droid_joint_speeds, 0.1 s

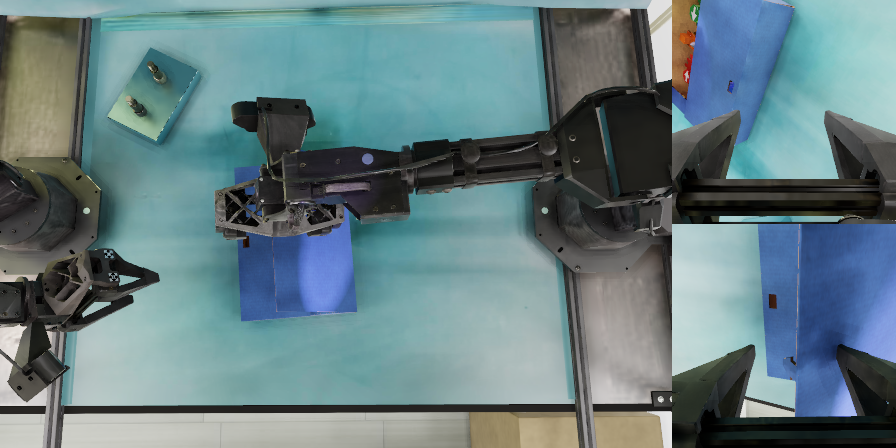R joints 4 23 -19 0 71 90, -44 56 187, -2 26 -97, 7 -96 -26, 61. L joints -57 -32 54 42 55 -12, -132 246 159, 5 -61 -79, -40 71 -58, 64. Camera -160 -29 823, 18 0 -98, 0 -100 0

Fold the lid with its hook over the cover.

[0.00, 0.33, -0.33, 0.00, 0.00, 0.00, 0.05, 0.00, 0.00, 0.00, 0.00, 0.00, 0.00, 0.00]
